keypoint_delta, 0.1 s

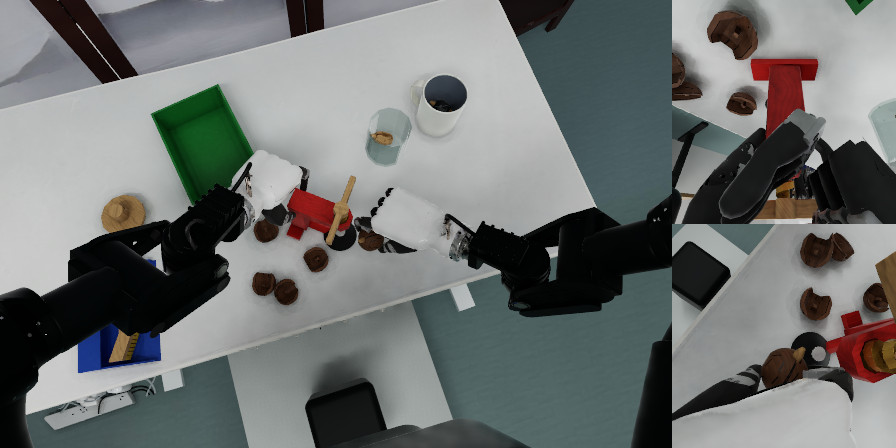R 57 750 185, -43 89 -16, -74 -24 62, 43, tips -18 133 188, -13 186 188, -25 143 149, -46 147 143, -68 151 138. L -65 713 236, 46 87 -17, 37 -1 93, 37, tips 44 115 189, 44 188 193, 49 130 148, 69 135 140, 89 138 129. Camera 810, 0 96 27, 100 0 0

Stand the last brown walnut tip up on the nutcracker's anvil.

R531525513436469501474471487t500500500i500500500 L502502499494499480508498516t500500500i500499500
